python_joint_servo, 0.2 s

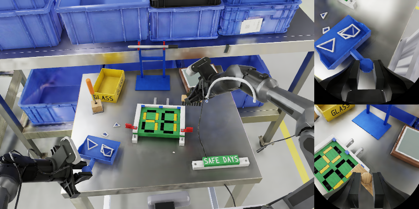R joints 18 86 -63 20 33 -31, 379 -131 138, 54 37 -76, 58 -81 1, 18. L joints 22 56 -19 -47 57 112, 175 216 46, 36 -52 -78, -88 -46 -10, 24. Camera -196 19 736, 67 -4 -75, -7 -100 -2
right.servo_j([0.314, 1.504, -1.106, 0.350, 0.582, -0.543])
right.gripper.move(0.018)
left.servo_j([0.379, 0.969, -0.325, -0.821, 1.002, 1.961])
left.gripper.move(0.024)

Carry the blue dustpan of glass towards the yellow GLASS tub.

right.gripper.move(0.000)
left.servo_j([0.366, 1.067, -0.361, -0.821, 1.043, 1.959])
left.gripper.move(0.000)
